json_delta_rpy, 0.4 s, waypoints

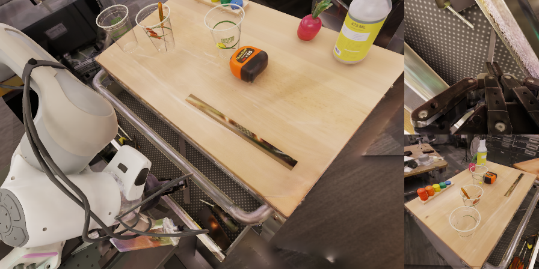R 315 -148 -76, 49 0 -87, -70 59 -40, 2. Camera 320 -372 451, 20 46 -86, 71 -68 -20

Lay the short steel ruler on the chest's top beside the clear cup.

{"arm": {"position": {"x": 0.1, "y": -2.2, "z": 6.0}, "rotation": {"roll": -2.9, "pitch": 0.1, "yaw": 1.0}, "grip": 0.00}}
